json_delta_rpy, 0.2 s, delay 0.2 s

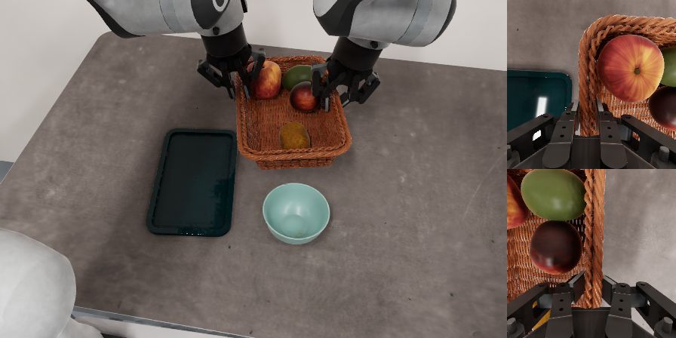R 512 -50 149, -6 21 -98, 19 -96 -21, 12. L 524 131 146, 3 -21 -98, 19 -96 21, 17. Camera -113 -1 713, 61 10 -78, 17 -99 0

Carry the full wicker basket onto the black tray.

{"right": {"position": {"x": -9.9, "y": 18.2, "z": 0.0}, "rotation": {"roll": 0.0, "pitch": 0.0, "yaw": -0.2}, "grip": 0.00}, "left": {"position": {"x": -9.1, "y": 18.1, "z": -0.6}, "rotation": {"roll": -0.1, "pitch": -0.1, "yaw": -0.2}, "grip": 0.00}}
